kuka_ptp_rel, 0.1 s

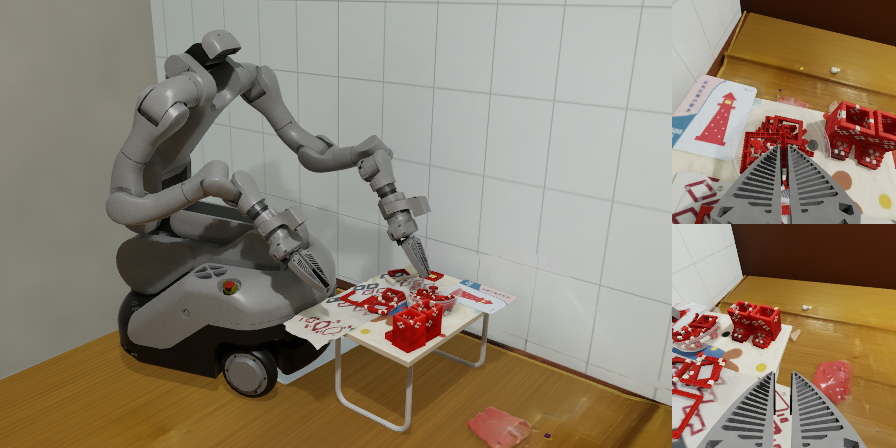R joints -84 -9 -1 -153 37 -66 -40, 420 -236 140, 74 -10 -67, -14 -99 0, 20. L joints 19 12 29 -87 -75 65 50, 636 6 105, 52 -23 -82, -21 -97 14, 7. Camera 976 -1670 868, -32 88 -34, 94 34 0

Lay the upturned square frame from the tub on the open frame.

R: GRIP(21.0)
L: PTP_REL {A1 2.94, A2 5.09, A3 -0.90, A4 -5.82, A5 -0.30, A6 1.61, A7 -2.84}
L: GRIP(2.2)
